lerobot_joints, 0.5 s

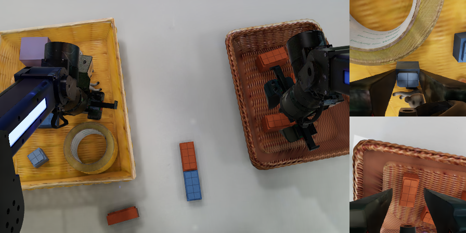R joints -9 126 65 -30 -6 78, 338 -272 91, -2 10 -99, 100 8 -1, 47. L joints -18 157 107 -30 1 6, 481 119 24, 14 -6 -99, 37 93 0, 31. Camera 210 -22 802, 25 -6 -97, -24 -97 0
{"right_j1.pos": -8.9, "right_j2.pos": 125.7, "right_j3.pos": 65.3, "right_j4.pos": -30.2, "right_j5.pos": -5.7, "right_j6.pos": 78.5, "right_grip.pos": 56, "left_j1.pos": -17.8, "left_j2.pos": 156.7, "left_j3.pos": 106.9, "left_j4.pos": -29.9, "left_j5.pos": 1.5, "left_j6.pos": 6.2, "left_grip.pos": 37}

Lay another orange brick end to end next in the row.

{"right_j1.pos": -11.9, "right_j2.pos": 126.7, "right_j3.pos": 65.0, "right_j4.pos": -28.1, "right_j5.pos": -5.1, "right_j6.pos": 83.3, "right_grip.pos": 56, "left_j1.pos": -17.8, "left_j2.pos": 156.7, "left_j3.pos": 106.9, "left_j4.pos": -29.9, "left_j5.pos": 1.5, "left_j6.pos": 6.2, "left_grip.pos": 0}
